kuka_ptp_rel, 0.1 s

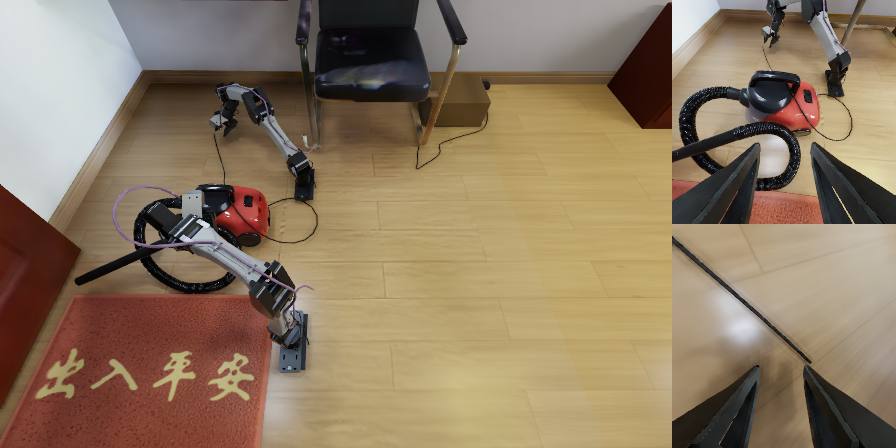R joints -47 150 132 -62 -32 -110, 435 -683 43, 50 24 -83, 82 -45 36, 44. L joints -31 86 96 -62 41 39, 250 74 341, 6 -80 -60, -100 -9 1, 50. Camera -146 661 1146, 0 -57 -82, -100 0 0

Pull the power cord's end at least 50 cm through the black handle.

R: PTP_REL {A1 -0.54, A2 -2.93, A3 -1.63, A4 -1.36, A5 -0.10, A6 -0.56}
R: GRIP(50.3)
L: GRIP(51.2)
